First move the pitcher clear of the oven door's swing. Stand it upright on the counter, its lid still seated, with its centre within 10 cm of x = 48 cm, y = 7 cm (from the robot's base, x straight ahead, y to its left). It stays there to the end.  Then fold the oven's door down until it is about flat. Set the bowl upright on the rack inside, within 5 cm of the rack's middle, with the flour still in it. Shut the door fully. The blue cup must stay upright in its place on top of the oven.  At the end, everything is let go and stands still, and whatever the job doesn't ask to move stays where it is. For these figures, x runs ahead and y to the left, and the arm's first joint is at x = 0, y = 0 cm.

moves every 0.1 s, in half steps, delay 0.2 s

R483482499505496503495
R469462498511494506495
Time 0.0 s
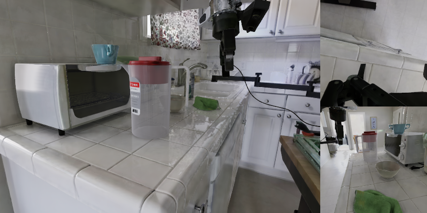C514 R553510381504596472475474407088e657405361

R438432496520488511486
R417410496530484513489
R410422494533486514485
R414446495529488512493
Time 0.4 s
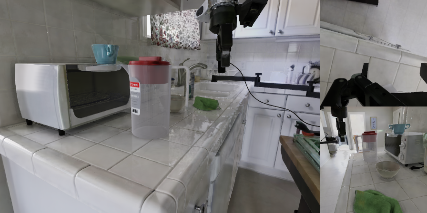C514 R548505380501597477480478405076e657405360

R425472499523492509495
R436492505519494507500
R444498509518496506500
R453502507515496505500
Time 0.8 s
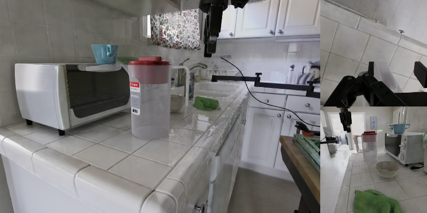C514 R537495378496599490489489401065e655405359

R459502504512498505500
R464502505511498504500
R469502503510500505500
R469502503510500505500
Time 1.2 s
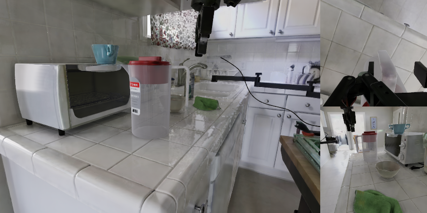C514 R531496378494600495492494400065e651405360

R470502502510500505500
R474502504510500505500
R480500504508502503500
R485500505507502502500
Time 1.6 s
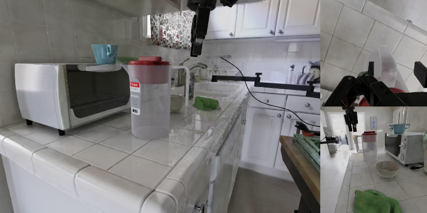C514 R528496378493600497494497400065e649405360

R488498505505502503500
R488498505
R490498504
R491500502
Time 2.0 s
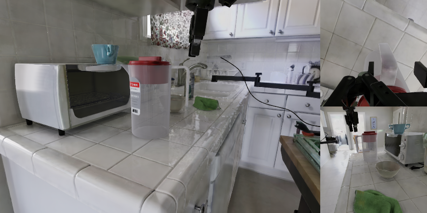C514 R527496378492600499494498400065e648405360

R496500501
hold
hold
hold
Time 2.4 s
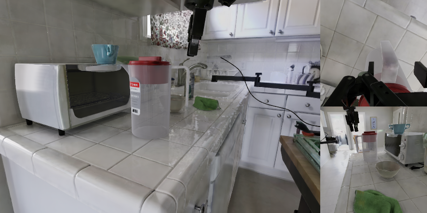C514 R526496379491600501493500400065e648405360

hold
R497530500
R496560501
R496574501
R500584500500500497495
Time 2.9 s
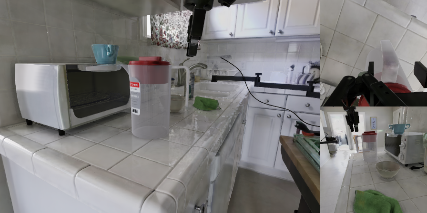C514 R525497379491600501493500400065e647405360

R502582499500500497495
R504558499500500500460
R507536499500502500460
R510516499500502500460
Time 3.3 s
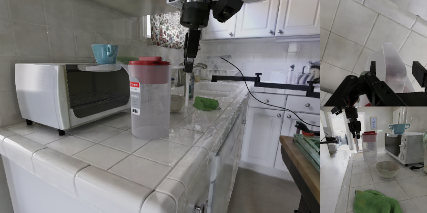C514 R523508379492600501493500400058e642405361

R511502498500500500460
R511496498500500500465
R511492498500500500470
R518468503500500500470
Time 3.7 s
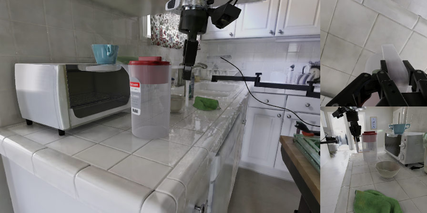C514 R523511379492600501493500400030e640405361

R527442506500500500470
R553440518
R580444531
R601456542
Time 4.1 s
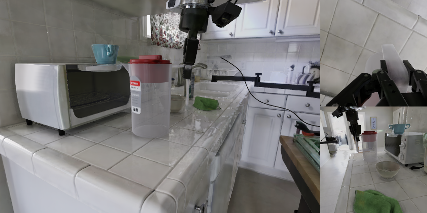C514 R523509379492600501493500400030e641405361

R592472536
R598482537
R602486535
R611488539500494500490
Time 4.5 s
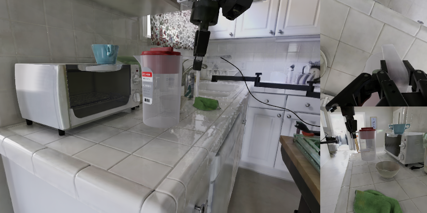C514 R532504384492600501490500400030e651405360

R594486532498494501490
R596488531498494501490
R592488529498494501490
R592492529498494501490
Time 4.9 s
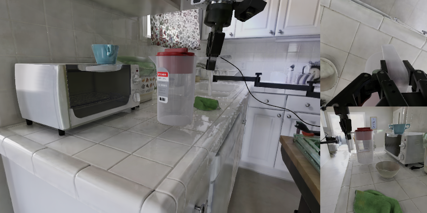C514 R543504389492600501490501401030e660406358

R583492526498494501490
R574492521498492501490
R563492517498492501490
R554492514498494501490
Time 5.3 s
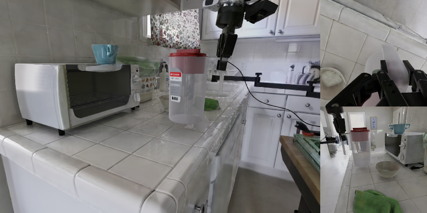C514 R553505394492600502490501401030e668408356

R546492510498494501490
R543494510498494501490
R540494510497494500490
R540494510497494500490
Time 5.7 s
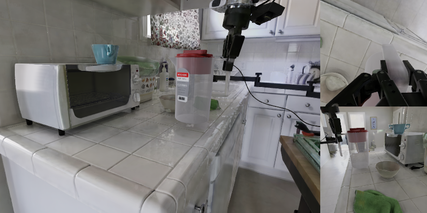C514 R558505396492600502490501400031e673409355

R539492511497494500490
R533492508498494501490
R528490505498494501490
R524490503498494501490
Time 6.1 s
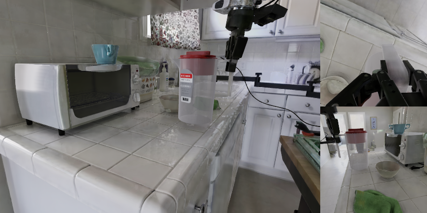C514 R561506397492600502490501400031e675410354

R523488502498494501490
R520488501498494501490
R520490501497494500490
R517490501
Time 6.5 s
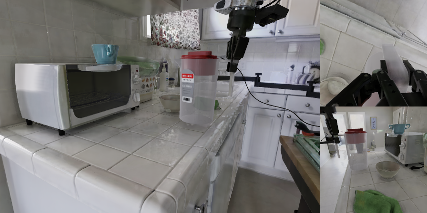C514 R561506397492600502491501400031e676411354

R511492501
R506496498
hold
R497502497
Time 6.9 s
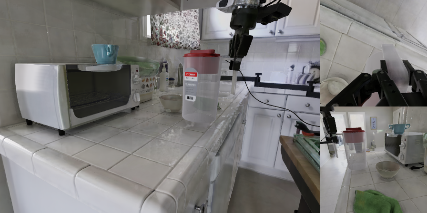C514 R564504398492600501493501400031e678412353

R497502497
R496502498
R496502498
R496502498
R496502498
R496502498
R496502498
R496502498
R496500498
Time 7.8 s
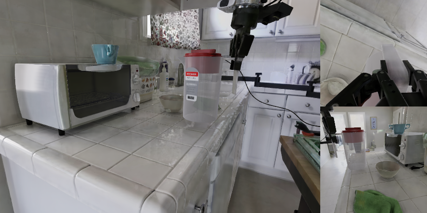C514 R564504397492600501493500400031e679412353

R496500501
R496498501
R496498501
R496496501
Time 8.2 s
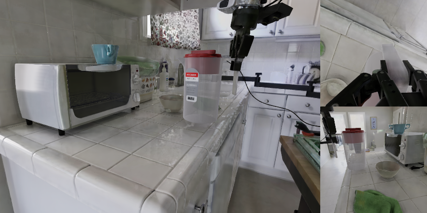C514 R564505397492600500493500400031e678412353

R496496501
R491508502
R489520502
R486530502
R481538503
R486534502
R490528498
R495520497
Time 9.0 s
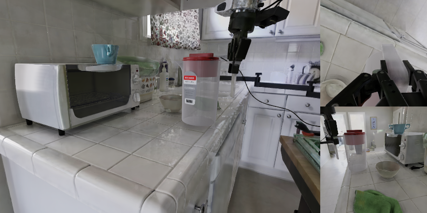C514 R563508398493600500493499400031e675411354

R497514497
R499510496502500506525
R499506496502500506525
R500480494502500506525
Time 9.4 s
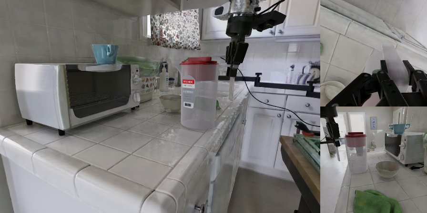C514 R562510398494600500493499400031e673410355

R505454493501500504515
R499408493503498503506
R496372490
R474382485506492498500
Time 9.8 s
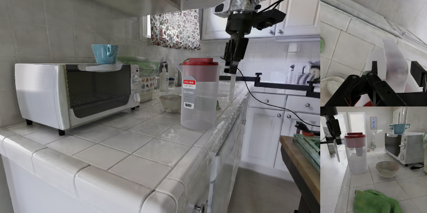C514 R561506399491600501492500400055e674410354

R450406482510488496500
R435436480512486495500
R447468485509490492500
R441482490512490489500
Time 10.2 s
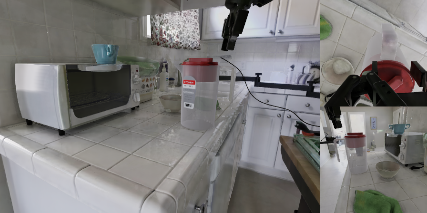C514 R555489398486599504496504400055e676411353

R432488495515490490500
R418484494519488491500
R432488498518490493500
R425492496523490496500
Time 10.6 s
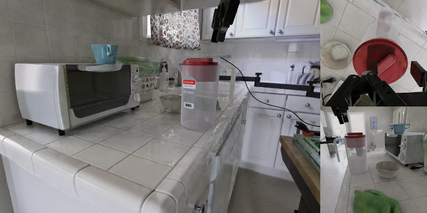C514 R546484395486599508503508400055e670409355

R418496494527488500500
R409498489531488502500
R426502491525492502500
R423508485528492505500
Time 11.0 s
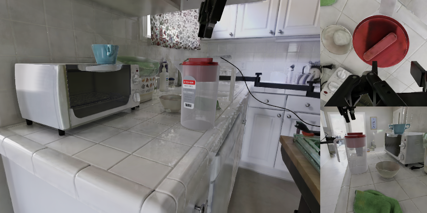C514 R535481393485598515511517402055e662406356

R419512483531492508500
R418514479535492510500
R414518471536490511500
R410522467537490513500
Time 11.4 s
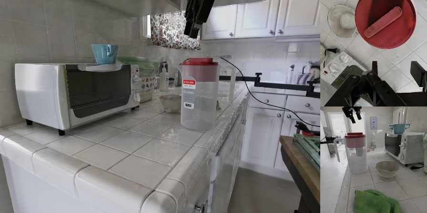C514 R524481389480595526517529406055e655405356

R417520472535490512500
R414522471535490512494
R410522472536490514494
R417520477532490515500
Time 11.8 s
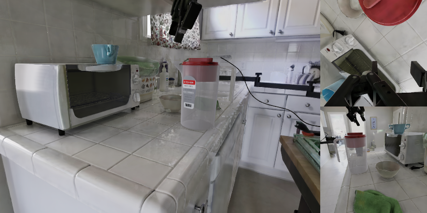C514 R512484383473588539522545414054e648405356

R413520473533488516500
R408520471534488518500
R414518471530490516500
R407522472531488518500
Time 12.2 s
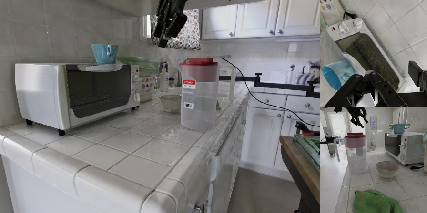C514 R502486379464578551524561424049e640405356

R401524480534486518500
R416522488530488516500
R415528500533488516500
R411530511537488518500
